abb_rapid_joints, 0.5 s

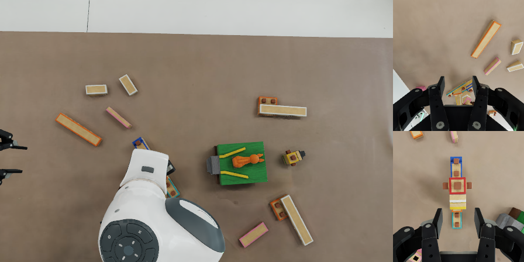R joints 30 12 22 -100 -14 124 25, 443 109 222, 25 12 -96, 55 -83 4, 48. L joints 2 -14 4 -122 -19 103 -66, 473 414 245, -1 -33 -94, 99 -15 4, 53. Camera 452 1 864, 15 -2 -99, 0 -100 2
T_ROB_R: MoveAbsJ [30.2,11.5,22.0,-99.7,-14.5,123.9,25.5], vmax, fine, tool0;
T_ROB_R: g_MoveTo 47.8;
T_ROB_L: MoveAbsJ [2.3,-14.1,4.3,-121.8,-19.1,103.3,-65.7], vmax, fine, tool0;
T_ROB_L: g_MoveTo 52.7;

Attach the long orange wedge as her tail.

T_ROB_R: MoveAbsJ [29.3,9.4,22.4,-101.1,-11.3,122.9,22.9], vmax, fine, tool0;
T_ROB_R: g_MoveTo 47.3;
T_ROB_L: MoveAbsJ [0.6,-3.4,1.7,-116.2,-12.8,111.3,-61.3], vmax, fine, tool0;
T_ROB_L: g_MoveTo 58.3;
